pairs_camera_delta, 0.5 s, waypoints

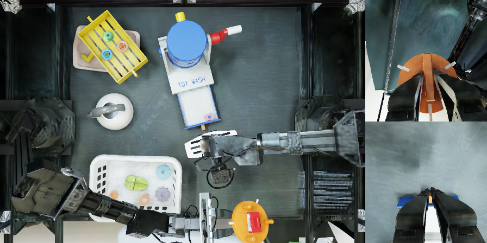R 80 58 808, -1 2 100, -97 24 -1, 0. L 151 250 622, 96 -13 -24, -4 -93 37, 12. Camera 870, 1 -1 -100

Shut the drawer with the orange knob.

R: position x=-3 y=-7 z=+38 rotation rx=+0.7 ry=-0.6 rz=-0.6 | L: position x=-4 y=-12 z=+39 rotation rx=-33.9 ry=-6.6 rz=-0.3 grip=-12
